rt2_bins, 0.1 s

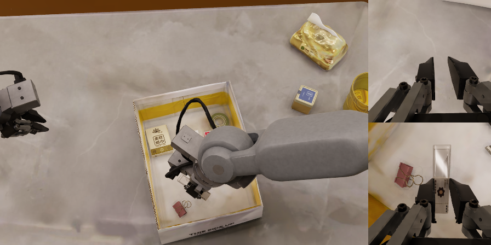R 390 26 51, 10 15 -98, 78 -63 -2, 19. L 489 331 214, 15 -39 -91, -94 -33 -1, 20. Camera 106 65 1064, 40 -2 -92, -5 -100 0

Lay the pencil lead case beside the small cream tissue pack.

0 133 130 127 127 129 143 241 128 128 128 128 128 128 205
